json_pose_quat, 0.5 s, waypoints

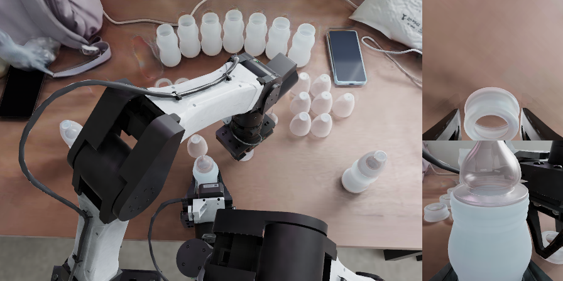R 213 46 49, 99 12 -8, 12 -99 2, 45. L 295 -25 21, -2 2 -100, 69 -72 -3, 48. Camera -5 -1 704, 42 6 -91, 5 -100 -4
{"right": {"position": [0.213, 0.046, 0.049], "rotation": [0.034, -0.734, -0.052, -0.677], "gripper": 0.045}, "left": {"position": [0.295, -0.025, 0.021], "rotation": [0.013, -0.928, -0.372, 0.007], "gripper": 0.048}}

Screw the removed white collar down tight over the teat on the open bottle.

{"right": {"position": [0.211, 0.047, 0.049], "rotation": [0.036, -0.733, -0.055, -0.677], "gripper": 0.037}, "left": {"gripper": 0.024}}
